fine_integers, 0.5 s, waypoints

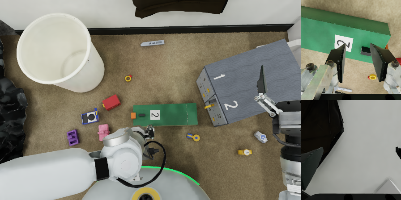R 464 -243 474, 98 13 18, -1 -80 61, 100. L 344 73 123, 31 -10 -95, -18 97 -16, 37. Camera 306 1 860, 19 8 -98, 3 -100 -7
46387,-24342,47389,16506,6907,20666,9960,34429,7320,12282,-2854,28182,-1909,3734

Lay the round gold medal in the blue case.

46387,-24342,47389,16506,6907,20666,9960,32680,-4636,10362,-12967,27830,-1815,3800
